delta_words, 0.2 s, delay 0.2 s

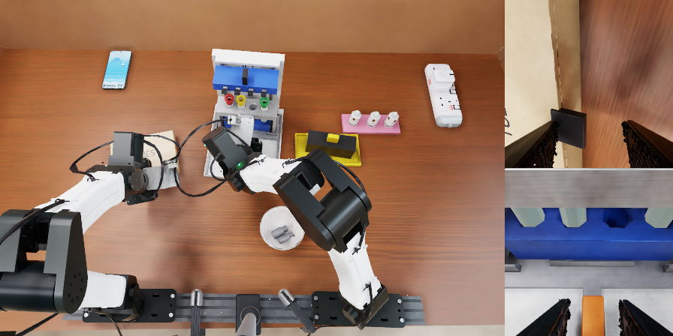R -23 844 464, 9 63 78, 99 0 -11, 29. L -274 846 345, -7 93 37, 20 37 -91, 41. Camera 886, 0 91 41, 100 0 0

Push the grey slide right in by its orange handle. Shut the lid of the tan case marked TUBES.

R left 1 up 2 near 2 tipnear 1 open 1 L left 1 up 2 near 1 tipaway 0 close 1
